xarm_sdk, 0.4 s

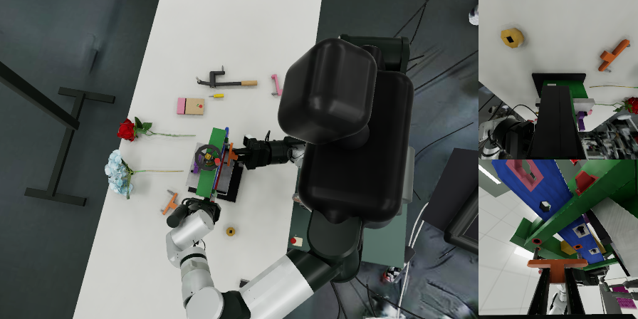R 257 -15 187, 88 36 32, 0 68 -74, 20. L 324 170 170, -1 -39 -92, 100 -1 0, 22. Camera 198 234 1250, 5 -22 -97, -98 -22 0
right.set_servo_cartesian([257.3, -15.0, 186.8, -66.5, 36.5, -53.5])
right.set_gripper_position(192)
left.set_servo_cartesian([324.4, 169.8, 170.4, -180.0, 22.9, 89.4])
left.set_gripper_position(213)

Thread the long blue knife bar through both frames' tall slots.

right.set_servo_cartesian([263.0, -15.0, 186.7, -66.5, 36.5, -53.5])
right.set_gripper_position(0)
left.set_servo_cartesian([324.5, 169.7, 170.5, -180.0, 22.9, 89.4])
left.set_gripper_position(0)
